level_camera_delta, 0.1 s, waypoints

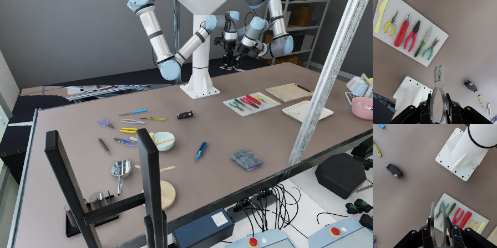R 274 475 1391, 0 100 0, 48 0 88, 38. L 317 480 1368, -30 94 16, -48 0 -87, 35. Camera 789, 0 56 83, 100 0 0

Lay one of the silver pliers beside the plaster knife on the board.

R500500499500500500515 L500500499500500500465
